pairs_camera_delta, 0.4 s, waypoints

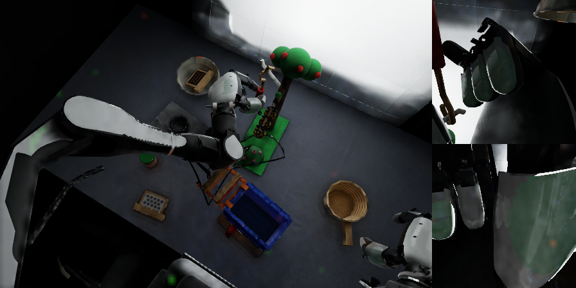R 349 183 583, -22 -30 93, -82 57 -1, 65, tips 32 116 74, 33 27 82, 22 75 8, 38 73 -4, 53 71 -16. L 116 -137 753, 90 -32 31, -41 -85 32, 15, tips 28 -93 77, 26 -51 79, 19 -74 16, 36 -73 4, 52 -73 -8. Camera 740, 0 -37 -93

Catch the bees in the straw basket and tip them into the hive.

R: position x=-30 y=+13 z=+33 rotation rx=+4.8 ry=-2.2 rz=+22.3 grip=-24 thumb thumb_x=+1 thumb_y=-8 thumb_z=-1 index index_x=+1 index_y=+8 index_z=-1 | L: position x=-15 y=-29 z=-5 rotation rx=-0.3 ry=+0.7 rz=+0.8 grip=-15
